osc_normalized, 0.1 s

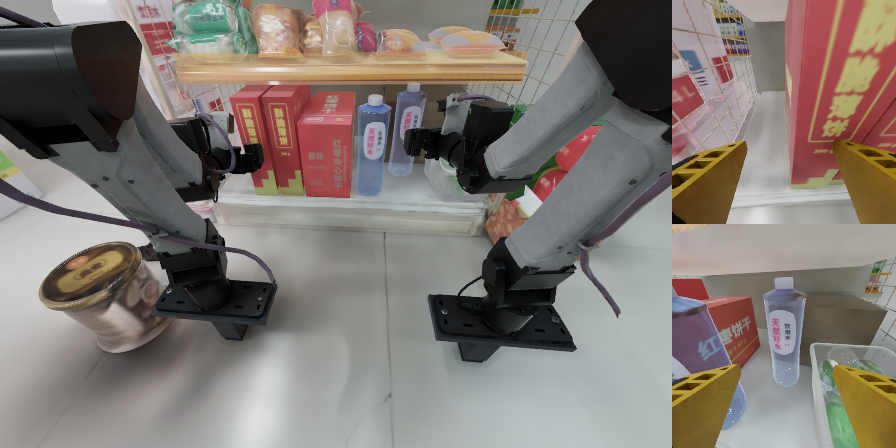R 386 -175 180, 96 26 -8, 26 -97 -2, 94. L 342 304 148, 98 -3 -17, -3 -100 2, 87. Camera -233 -7 422, 74 9 -66, 10 -100 -2

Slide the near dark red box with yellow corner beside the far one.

[-0.001, 0.000, 0.008, 0.002, -0.010, -0.008, -0.99, -0.004, -0.001, -0.003, 0.000, 0.000, 0.000, -0.84]
